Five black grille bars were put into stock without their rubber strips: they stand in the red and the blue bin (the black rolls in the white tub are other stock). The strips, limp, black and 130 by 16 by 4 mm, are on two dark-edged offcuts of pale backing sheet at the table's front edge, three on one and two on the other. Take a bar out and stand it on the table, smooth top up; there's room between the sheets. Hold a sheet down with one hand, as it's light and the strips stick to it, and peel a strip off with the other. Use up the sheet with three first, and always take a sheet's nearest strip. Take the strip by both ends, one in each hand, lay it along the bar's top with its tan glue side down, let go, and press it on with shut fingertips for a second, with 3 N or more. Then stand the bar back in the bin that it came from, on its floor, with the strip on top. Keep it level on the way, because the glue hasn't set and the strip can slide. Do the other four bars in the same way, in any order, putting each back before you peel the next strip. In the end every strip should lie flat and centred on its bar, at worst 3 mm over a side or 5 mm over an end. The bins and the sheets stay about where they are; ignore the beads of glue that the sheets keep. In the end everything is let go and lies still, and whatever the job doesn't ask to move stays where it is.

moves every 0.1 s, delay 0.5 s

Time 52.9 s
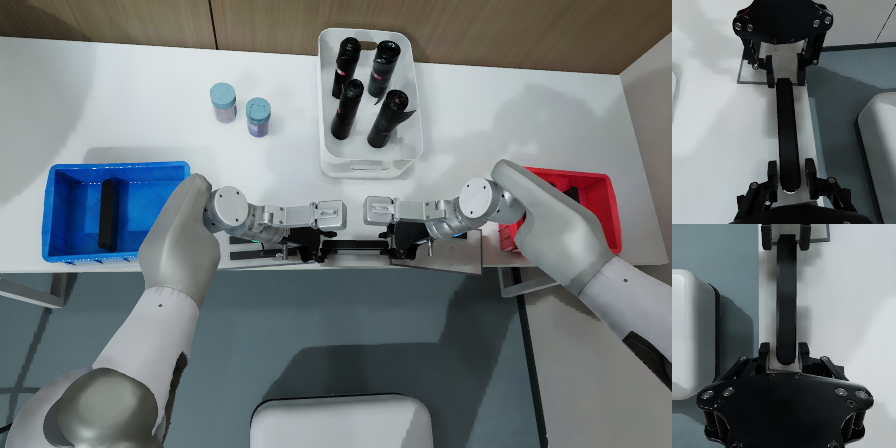C571 R553705308461592499503500400027e624611249 L527706307574567504505500400026e463625236

R556495502502525504500 L520503500500501506500
R556496504502525503500 L514505500500501503500
R555497507502525503500 L505508500
R554497510502525504500 L502508499
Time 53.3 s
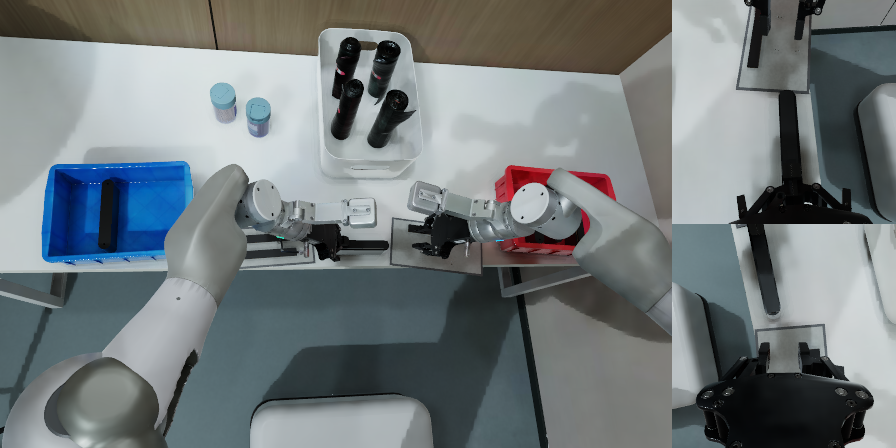C571 R569699310460591512479503402027e640607244 L534706307566575503505499400000e465622238

R554498513503526504500 L501509498
R553499515503526503500 L501508498
R551499518502525503508 L501505498
R551499523503525503508 L501504498
